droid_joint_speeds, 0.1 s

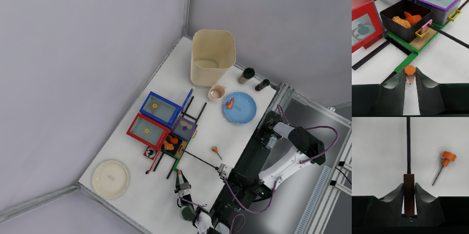R joints 84 112 80 -47 47 75, 142 72 76, 75 6 -66, 7 -100 0, 18. L joints 2 100 10 78 45 8, 317 200 63, 72 -68 -15, -68 -73 0, 16. Camera 405 95 986, 10 -15 -98, -84 -54 0

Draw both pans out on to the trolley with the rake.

[0.00, 0.00, 0.00, 0.00, 0.00, 0.00, 1.00, 0.00, 0.00, 0.00, 0.00, 0.00, 0.00, 0.89]
